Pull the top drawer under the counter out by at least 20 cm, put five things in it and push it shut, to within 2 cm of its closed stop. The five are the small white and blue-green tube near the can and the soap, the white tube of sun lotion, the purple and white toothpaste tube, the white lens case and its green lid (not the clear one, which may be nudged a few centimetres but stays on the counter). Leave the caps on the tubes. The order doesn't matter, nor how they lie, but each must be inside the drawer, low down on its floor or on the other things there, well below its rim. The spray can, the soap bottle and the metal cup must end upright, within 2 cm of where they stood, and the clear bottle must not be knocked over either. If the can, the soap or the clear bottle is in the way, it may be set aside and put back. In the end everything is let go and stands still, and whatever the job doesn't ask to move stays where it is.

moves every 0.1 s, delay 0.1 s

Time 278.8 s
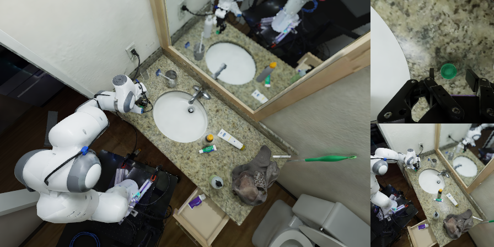C577 R423747338500600500402500521058e408614241

R501503502
R500503500
R500505500
R501503501
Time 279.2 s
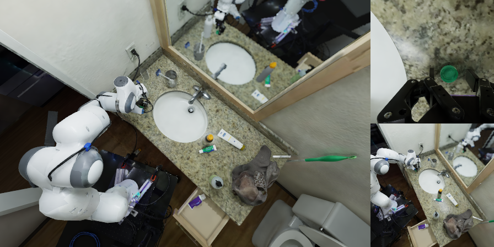C577 R423750339500600500402500521058e409616243

R501503501
R501502501500501500460
R501502501500500500460
R501501502500500500460
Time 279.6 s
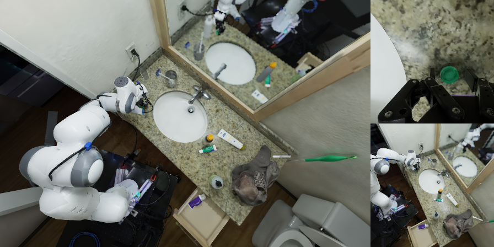C577 R423750339500600500402500522046e409616244

R501501502500500500460
R500501501500500500464
R500502500500500500471
R501490499500500500471
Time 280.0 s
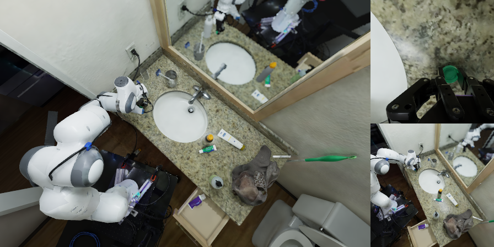C577 R423750339500600500402500522029e408615243

R502477497500500500471
R505465489
R508464481
R507479485
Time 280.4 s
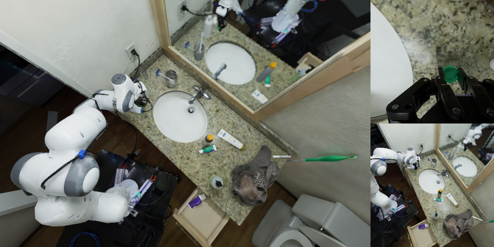C577 R425738335500600500402500522029e408612237

R504492492
hold
hold
hold
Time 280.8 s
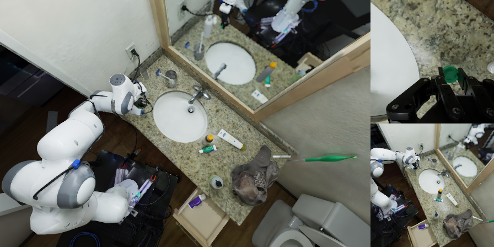C577 R425736333500600500402500522029e408609232

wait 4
R509500489500501500490
R518500477500502500490
R519499475
R516499477500501500490
